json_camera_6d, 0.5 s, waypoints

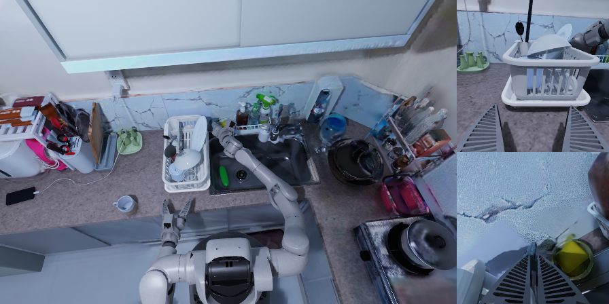R -80 -176 1457, -31 -46 83, 80 35 50, 9. L -260 251 1222, -2 -63 78, 100 -3 -1, 119. Camera 1462, -1 -52 -85
{"right": {"position": [-0.080, -0.176, 1.457], "rotation": [0.518, -0.816, -0.257, 0.795, 0.349, 0.496], "gripper": 0.009}, "left": {"position": [-0.260, 0.251, 1.222], "rotation": [-0.033, -0.779, -0.626, 0.999, -0.035, -0.009], "gripper": 0.119}}

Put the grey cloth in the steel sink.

{"right": {"position": [-0.017, -0.094, 1.448], "rotation": [0.485, -0.848, -0.213, 0.831, 0.371, 0.414], "gripper": 0.000}, "left": {"position": [-0.260, 0.251, 1.222], "rotation": [-0.033, -0.779, -0.626, 0.999, -0.035, -0.009], "gripper": 0.119}}
